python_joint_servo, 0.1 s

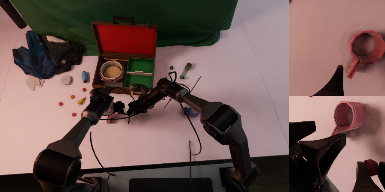R joints 37 126 -91 56 55 -14, 300 112 75, -19 69 -70, 20 -66 -72, 23. L joints -18 94 -59 10 52 -34, 308 212 85, 18 7 -98, 16 -99 -4, 73. Camera -2 56 903, 42 -1 -91, -7 -100 -2
right.servo_j([0.649, 2.200, -1.592, 0.985, 0.964, -0.238])
right.gripper.move(0.023)
left.servo_j([-0.314, 1.635, -1.032, 0.173, 0.913, -0.591])
left.gripper.move(0.073)

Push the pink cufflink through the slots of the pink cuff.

right.servo_j([0.651, 2.194, -1.592, 0.983, 0.960, -0.236])
right.gripper.move(0.016)
left.servo_j([-0.280, 1.687, -1.082, 0.132, 0.913, -0.555])
left.gripper.move(0.074)
